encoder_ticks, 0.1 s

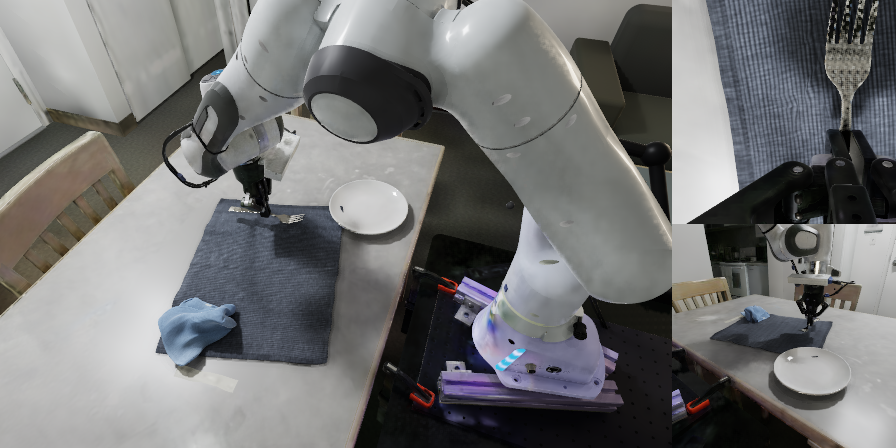R joints 20 43 -35 -108 30 134 -39, 575 -152 47, -12 -2 -99, -10 99 -1, 8. Camera 172 454 741, 24 -65 -72, -94 -34 0
2271,2537,1648,820,2386,3574,1600,8

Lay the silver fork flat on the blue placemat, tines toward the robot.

2247,2572,1676,840,2417,3595,1591,0
